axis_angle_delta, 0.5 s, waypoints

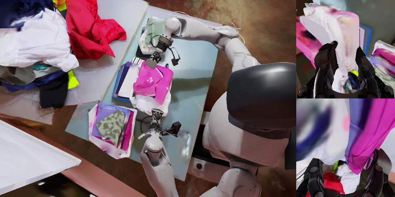R 463 -229 258, 28 85 -45, 5 46 89, 89. L 375 9 233, 7 -77 -63, 7 64 -77, 33. Camera 366 207 1172, 7 -28 -96, -97 -24 -1

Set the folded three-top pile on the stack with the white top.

right position: 4.1 -3.1 0.5; rotation: 0.61 -0.44 0.66 1.0; gripper: 8.6
left position: 4.4 -4.1 0.6; rotation: -0.61 -0.70 -0.36 1.1; gripper: 2.2
